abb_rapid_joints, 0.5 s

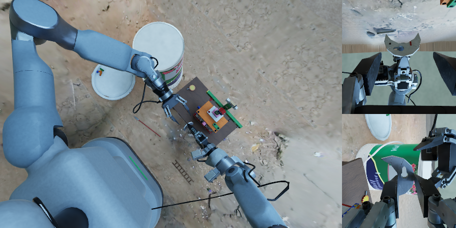R joints 52 66 -143 105 -17 13 52, 374 -6 405, 3 91 -40, 4 40 91, 21. L joints -30 -30 100 -103 117 20 -35, 379 36 410, 0 -92 -39, 100 0 1, 65. Camera 274 3 1205, 9 11 -99, 77 -64 0
T_ROB_R: MoveAbsJ [52.4,66.1,-142.6,105.2,-16.7,13.1,52.0], vmax, fine, tool0;
T_ROB_R: g_MoveTo 20.9;
T_ROB_L: MoveAbsJ [-29.7,-29.6,99.5,-102.8,116.7,19.6,-35.2], vmax, fine, tool0;
T_ROB_L: g_MoveTo 65.1;

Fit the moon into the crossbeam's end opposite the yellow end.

T_ROB_R: MoveAbsJ [52.7,66.3,-142.1,103.6,-18.9,14.3,53.9], vmax, fine, tool0;
T_ROB_R: g_MoveTo 0.0;
T_ROB_L: MoveAbsJ [-29.6,-29.5,99.5,-102.8,116.7,19.6,-35.2], vmax, fine, tool0;
T_ROB_L: g_MoveTo 65.8;
